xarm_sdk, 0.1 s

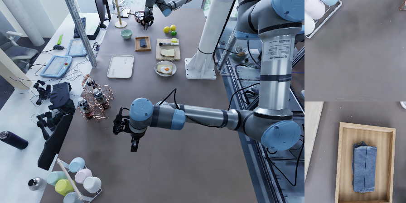R 522 -410 149, 19 4 -98, 96 19 19, 25. L 488 819 289, 17 -3 -99, -6 -100 2, 88. Camera 392 1105 1033, 2 -57 -82, -100 -4 0
right.set_servo_cartesian([522.0, -410.4, 149.2, 168.8, -0.3, 101.4])
right.set_gripper_position(242)
left.set_servo_cartesian([487.8, 819.3, 289.1, 178.9, -9.6, -3.1])
left.set_gripper_position(850)

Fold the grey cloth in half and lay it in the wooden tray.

right.set_servo_cartesian([522.0, -411.0, 151.4, 168.7, -0.4, 101.5])
right.set_gripper_position(245)
